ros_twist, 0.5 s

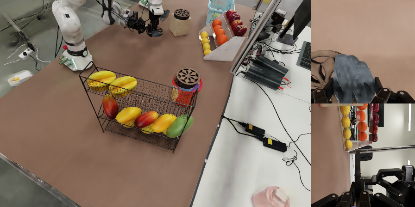R 267 -58 140, 100 6 -1, 1 0 100, 11. L 334 -105 148, 0 -1 -100, 6 -100 1, 75. Camera 855 -1143 871, -23 54 -81, 88 47 6

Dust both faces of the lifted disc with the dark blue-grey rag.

right_twist: {linear: {x: 0.000, y: 0.001, z: 0.000}, angular: {x: 0.00, y: 0.00, z: 0.00}}
right_gripper: {position: 0.000}
left_twist: {linear: {x: -0.008, y: 0.151, z: -0.001}, angular: {x: 0.00, y: 0.00, z: 0.00}}
left_gripper: {position: 0.035}
